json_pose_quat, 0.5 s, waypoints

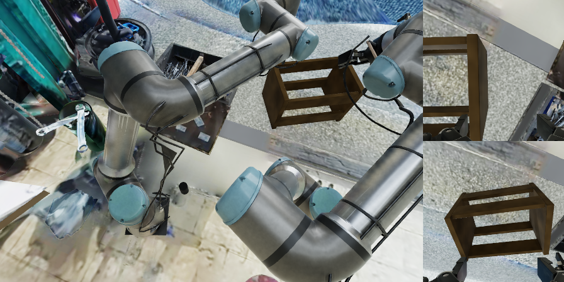R 378 -380 431, 49 -2 -87, 1 100 -2, 88. L 521 -168 288, 3 -3 -100, -13 99 -3, 88. Camera -169 49 977, 46 1 -89, 1 -100 0
{"right": {"position": [0.378, -0.380, 0.431], "rotation": [0.256, 0.000, 0.967, -0.011], "gripper": 0.088}, "left": {"position": [0.521, -0.168, 0.288], "rotation": [0.015, -0.065, 0.998, -0.014], "gripper": 0.088}}

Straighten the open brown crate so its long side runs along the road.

{"left": {"position": [0.504, -0.221, 0.255], "rotation": [0.000, -0.073, 0.997, 0.001]}}
